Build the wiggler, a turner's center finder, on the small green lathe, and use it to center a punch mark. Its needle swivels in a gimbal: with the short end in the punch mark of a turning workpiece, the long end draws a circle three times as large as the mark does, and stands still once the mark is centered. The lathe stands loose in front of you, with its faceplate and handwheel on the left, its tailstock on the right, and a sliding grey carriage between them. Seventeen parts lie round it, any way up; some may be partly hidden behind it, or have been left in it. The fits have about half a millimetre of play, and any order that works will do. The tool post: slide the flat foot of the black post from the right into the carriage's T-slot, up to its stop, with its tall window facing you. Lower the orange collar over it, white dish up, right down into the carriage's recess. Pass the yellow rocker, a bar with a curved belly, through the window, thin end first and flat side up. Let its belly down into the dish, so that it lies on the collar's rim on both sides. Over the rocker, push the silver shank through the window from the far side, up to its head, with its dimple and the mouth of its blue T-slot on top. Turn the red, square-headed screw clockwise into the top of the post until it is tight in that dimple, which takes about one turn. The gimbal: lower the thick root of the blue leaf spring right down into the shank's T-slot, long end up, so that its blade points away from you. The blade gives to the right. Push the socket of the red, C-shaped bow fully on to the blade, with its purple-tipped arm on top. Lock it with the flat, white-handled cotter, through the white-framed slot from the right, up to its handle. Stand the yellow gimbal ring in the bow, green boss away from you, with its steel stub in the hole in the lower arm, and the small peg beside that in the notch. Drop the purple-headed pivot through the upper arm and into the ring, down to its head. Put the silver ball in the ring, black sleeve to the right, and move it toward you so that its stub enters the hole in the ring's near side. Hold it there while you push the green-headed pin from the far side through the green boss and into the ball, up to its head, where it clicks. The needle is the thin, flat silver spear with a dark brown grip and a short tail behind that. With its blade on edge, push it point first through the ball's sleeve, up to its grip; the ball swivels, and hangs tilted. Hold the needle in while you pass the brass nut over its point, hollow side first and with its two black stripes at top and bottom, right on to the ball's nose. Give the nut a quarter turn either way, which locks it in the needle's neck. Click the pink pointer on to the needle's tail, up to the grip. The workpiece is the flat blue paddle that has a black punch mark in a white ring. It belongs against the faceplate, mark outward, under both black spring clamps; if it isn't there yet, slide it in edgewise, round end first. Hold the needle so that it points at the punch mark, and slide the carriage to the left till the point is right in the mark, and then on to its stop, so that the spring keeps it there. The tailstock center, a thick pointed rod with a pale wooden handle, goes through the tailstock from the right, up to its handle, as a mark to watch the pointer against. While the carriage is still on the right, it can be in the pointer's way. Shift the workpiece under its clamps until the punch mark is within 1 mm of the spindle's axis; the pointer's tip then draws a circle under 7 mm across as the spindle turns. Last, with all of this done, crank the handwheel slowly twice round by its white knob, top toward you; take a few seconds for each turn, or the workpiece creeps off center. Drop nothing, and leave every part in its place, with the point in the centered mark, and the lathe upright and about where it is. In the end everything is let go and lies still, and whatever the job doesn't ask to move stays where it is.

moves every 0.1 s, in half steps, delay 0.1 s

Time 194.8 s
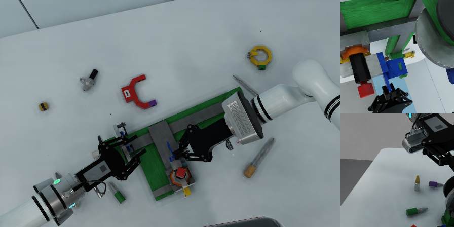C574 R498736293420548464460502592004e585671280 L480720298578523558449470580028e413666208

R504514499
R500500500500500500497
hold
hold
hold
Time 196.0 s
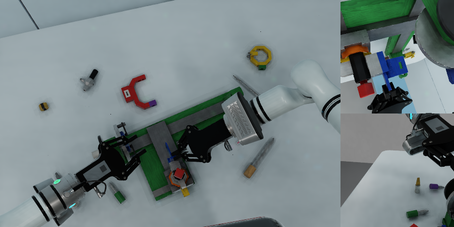C574 R497736293419546464460501592004e584671280 L480720298578523558449470580028e413666208

hold
hold
hold
hold
R500502500500500498497
R498502500501502494497
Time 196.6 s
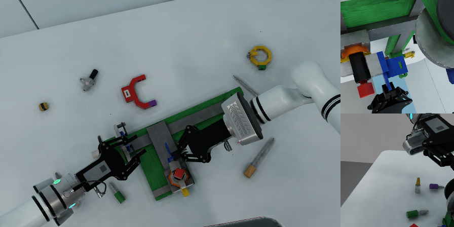C574 R497736293419547464460502592004e584672280 L480720298578523558449470580028e413666208

hold
hold
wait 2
R500502500
R500504500
R500506500
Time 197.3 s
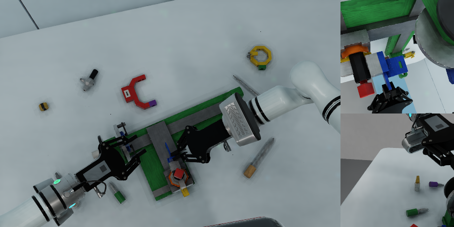C574 R497736293420548465461502592004e585672280 L480720298578523558449470580028e413666208

R500506500
R500508500
R500512500
R502516500500502500497
R506518501502502500497
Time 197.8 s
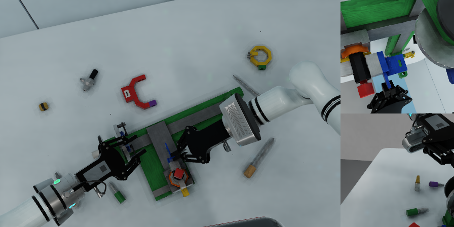C574 R497737293419548465461502592004e584672280 L480720298578523558449470580028e413666208

R504514501
R504508501
R502504500
hold
R502504500
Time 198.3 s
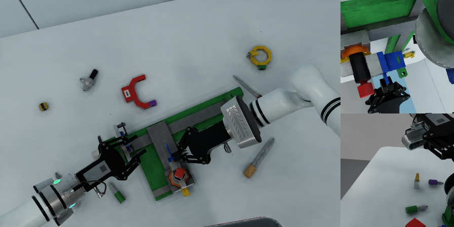C574 R498739293419548466461501592004e584672279 L480720298578523558449470580028e413665208

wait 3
R502504500500500498514 L499486506502506512513
R502504500500500498511 L500470512506512527513
R500502500500500500507 L496466514508516536508
R496494499 L492474511508516536500
R517482507 L492480509508518536500
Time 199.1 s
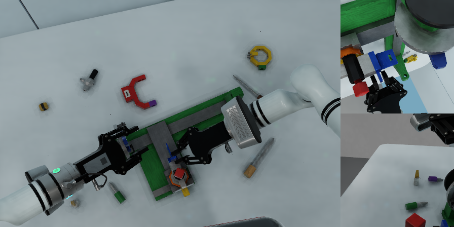C574 R498740293420549466462501592014e585672280 L481714300577537552464457583040e405655213

R538470516 L495482505508518536500
R558468528 L497486504507516533500
R562466528 L498492502507514530500
R553470525 L498494502506512523500
R528486515 L498496500506512525500
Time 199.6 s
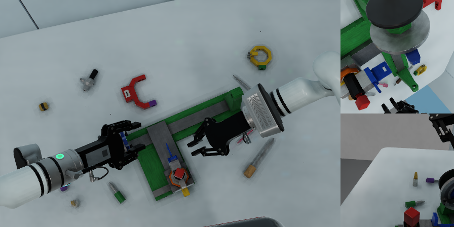C574 R510732298419548465461501592014e590669281 L481711300572554544488447584040e399637224

R509496506 L498498498507516532500
L500496500510518536500
L499494504510518536500
L498490510513518534500
L497490516513518534500
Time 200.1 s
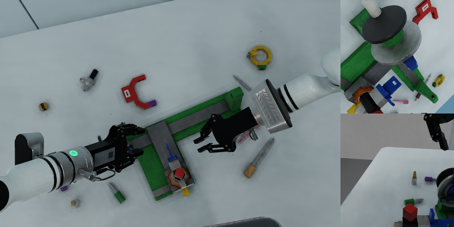C574 R511732298419548465461501592014e592668281 L481713298559571538515444582040e401618239

L500488522511524530500
L506484523508518515500
L501494508503504505500
hold
hold
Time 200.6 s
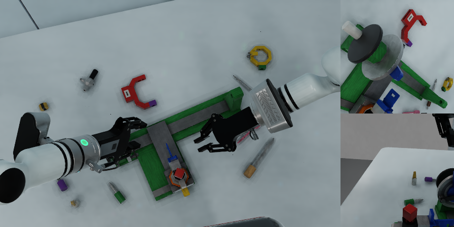C574 R511732298419548466461501592014e592668281 L481711300553577536530443576040e408607249

hold
hold
Le487514490
Le474538474
L498500500506506503500e464558462
L492508499e466566460
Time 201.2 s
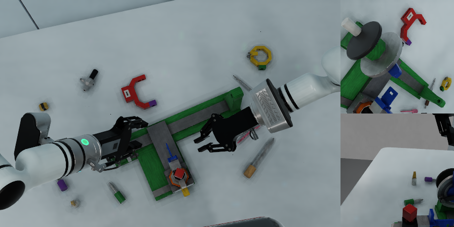C574 R511732298419548466461501592014e592668281 L481710301553576537530442576040e405612245

L493510493e473564463
L497508495e481566467
L498506498e487568468
L498506498e493570470
L498506500e497570471
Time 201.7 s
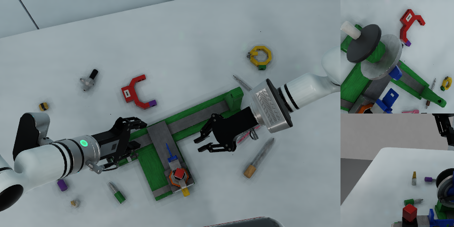C574 R511732298419548466461501592014e592668281 L481710301553576537531442576040e400626237

L496508497e501578468
L492508497e508586465
L490506500e509570471
L490504500
L489498504
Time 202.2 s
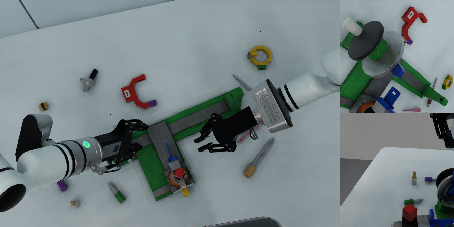C574 R511732298419548466461501592014e592668281 L482711300554577536530443576040e400638233

L493498505
L496500501
hold
hold
hold
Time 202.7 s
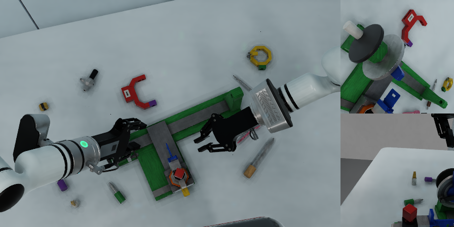C574 R511732298419548466461501592014e592668281 L481711300553577536530443576040e401640232

hold
hold
hold
L498510514502508514500
L494520527505514529500
L498520536509518534500
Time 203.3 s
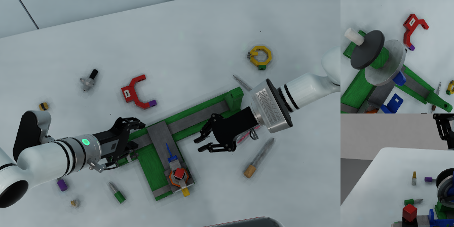C574 R511732298419548466461501592014e592668281 L480713302548580535536445575040e402640235

L499522534509518534500
L501524535508518536500
L501526535508518536500
L503528535509518534500
L501530533509518534500
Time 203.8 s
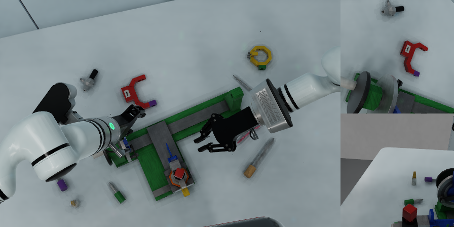C574 R511732298419548466461501592014e592668281 L477721311523590536566458563040e414639254

L501534533509518534500
L503536535507518533500
L503540533507518533500
L503542533509518534500
L504542527507516532500
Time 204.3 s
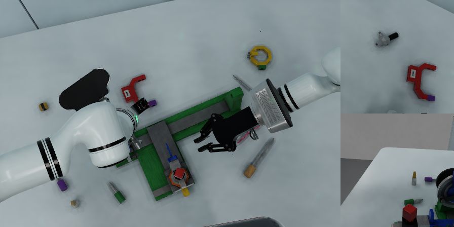C574 R511732298419548466461501592014e592668281 L475732320500591540584478549040e428642266

L506536523506514525500
L505530519505512519500
L504516511502506511500
L505514509501506508500
L500516510502506511500
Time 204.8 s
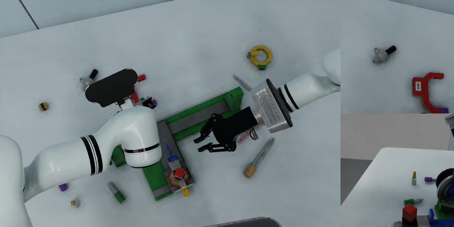C574 R511732298419548466461501592014e592668281 L476738324490589544590490542040e439645270

L501516508502506511500
L503512509503504509500
L501510508503504509500
L501510506501504506500
L501510506501504506500
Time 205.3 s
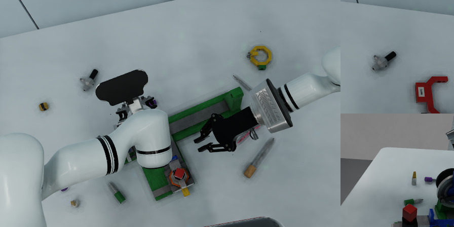C574 R511732298419548466461501592014e592668281 L475742326484587546593497538040e444647270

L501510506501504506500
L503508505
L502502502
hold
hold
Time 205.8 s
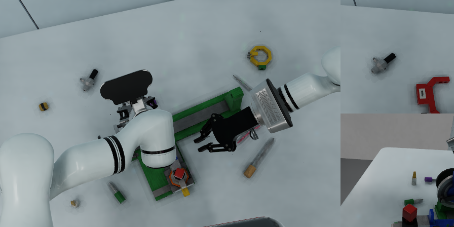C574 R511732298419548466461501592014e592668281 L475744327482587547593500536040e447649270

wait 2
L496522514
L490544527
L490556525
L494554523
L500534512
L501530506
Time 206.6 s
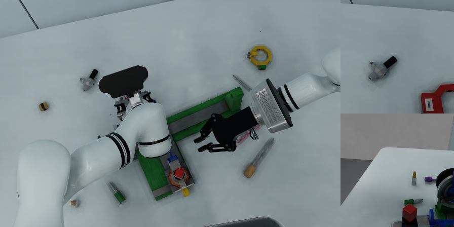C574 R511732298419548466461501592014e592668281 L472753334482586547593500536040e451653269

L496534512500500500500
L494534511
L504522503
L504516503
L501518506
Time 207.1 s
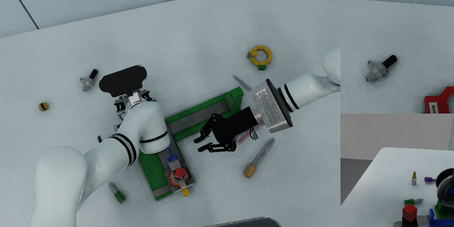C574 R511732298419548466461501592014e592668281 L471760337481586547593501536040e456657267

L501516506
L504512503
L504512503
L501512504
L504512503
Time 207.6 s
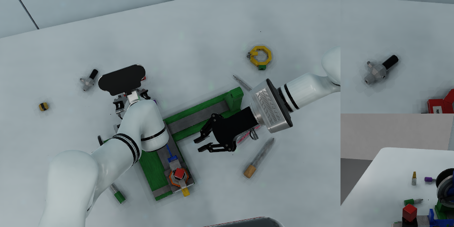C574 R511732298419548466461501592014e592668281 L470763339481586547593501536040e460659266

L504512503
L504508501
L506504499
hold
L502500500500500500460
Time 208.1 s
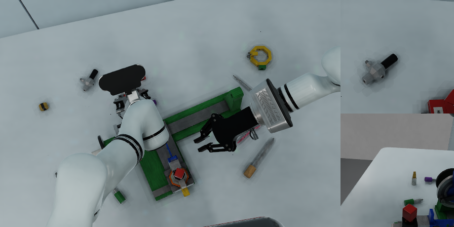C574 R511732298419548466461501592014e592668281 L470765339481586547593501536040e462660265

L502500498500500500460
L502500498500500500469
L500500500500500500469
L498500500500500500469
hold
hold
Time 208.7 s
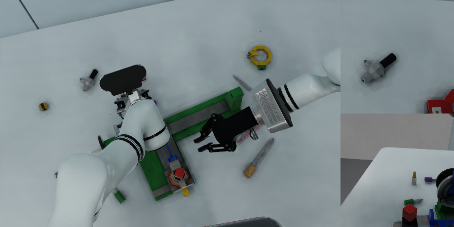C574 R511732298419548466461501592014e592668281 L471765339482586547594500535032e461659265

hold
hold
R494492511514494498500 L500472498498498498490
R488484522527486496500 L503444494499494496490
R487482528533482497500 L495442503500486486490
R489484529533482495500 L495454507500478478490
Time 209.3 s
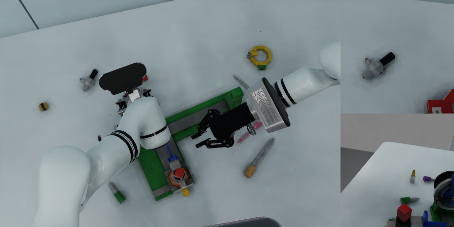C574 R509729302423554467454488588014e593666283 L473757338485588545592495540032e455656268

R489482529533482495500 L495466503498474473490
R487480530533482497500 L500470500496474473490
R487482530533482497505 L500474498496474473490
R487482528533482495505 L502474500496474473490
R487480528533482495500 L504474501496474473490
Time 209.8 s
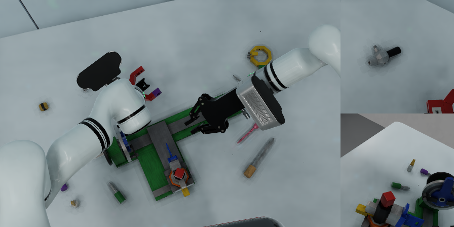C574 R506725309430566473440466573018e593661287 L474750337497592540576476560032e443651268

R487480530533482497500 L504472501496474473490
R487480530533482497500 L504474499497476471490
R487480530533482495500 L502474500499474471490
R487480530533482495500 L502474500498474473490
R487480530533482497500 L504474499496476473490
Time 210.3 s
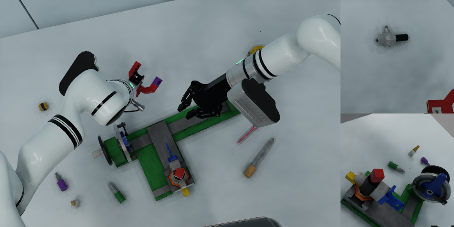C574 R503720316436575482429450549018e592656291 L475743337512591539552461576032e434650265

R485480528533482497505 L504474499497474471490
R485480528533482495505 L504474501497474471490
R485480530533480495500 L504474501496476473490
R485480530533482497500 L504472501498474473490
R485480530531482497500 L506474499499474471490
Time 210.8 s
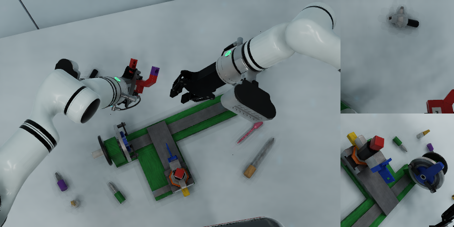C574 R499715324440580495421442521023e591652295 L477736337526588540521454586032e427651260

R487480528531482497500 L504474499497476471490
R485478530533482497500 L504474501497474471490
R485478528533482497500 L506472501498474473490
R485478528533482497500 L504474499496476473490
R485480528533482497500 L504474501497476471490
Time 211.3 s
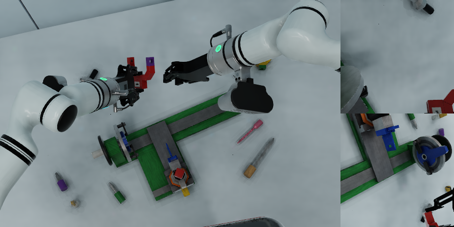C574 R496710330442581507418443494023e590649297 L479730336537582544492455589032e422653255

R486480526531484497500 L502484500499484484490
R488482522525486498500 L500496500
R491486517521488497500
R494494509511494498500
R493494507508496499500
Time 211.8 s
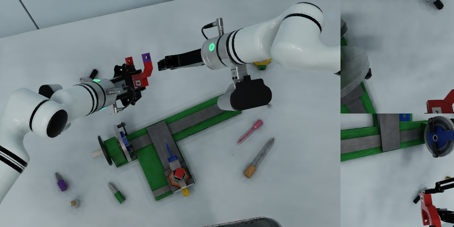C574 R494706336443580519419449471023e589647298 L479728336540579547479458588032e420655252

R494494509510494500500
R494492509512494500500
R494492509512494500500
R494492509510494500500
R496494510508494499500
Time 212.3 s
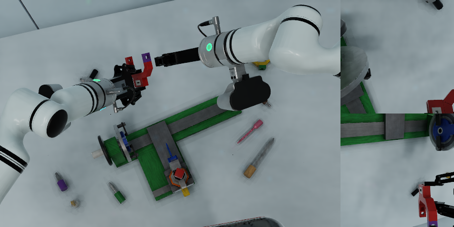C574 R492705338443578523420453462023e589646298 L479728336540579547480458588032e420655252

R497496506506496499500
hold
hold
hold
hold
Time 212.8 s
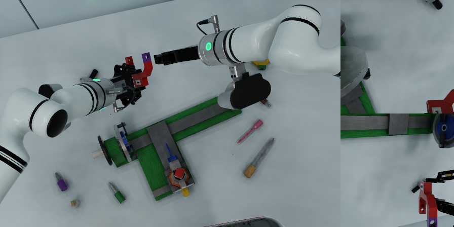C574 R492704339442578524421454460023e589646298 L479728336540579547480458588032e420655252

R489524494
R479544491
R482536487
R482528489
R483532493
R483536489
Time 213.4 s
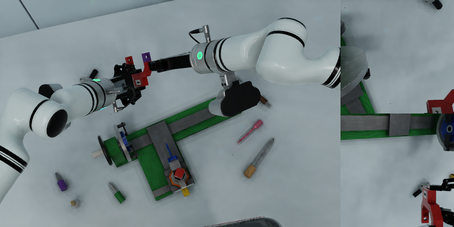C574 R489711338443578525421455459023e586650298 L479728336540579547480458588032e420655252

R489520494
R488516496500500500500
R490516500
R488516498
R490512498
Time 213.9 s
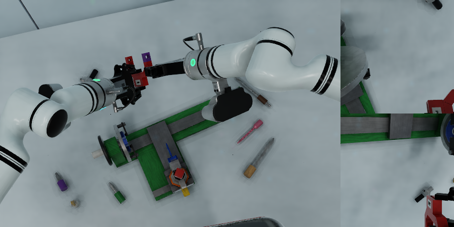C574 R486717338443578525420455459023e583653297 L479728336540579547480458588032e420655252

R490512498
R490512500
R488512500
R490510498
R492506497
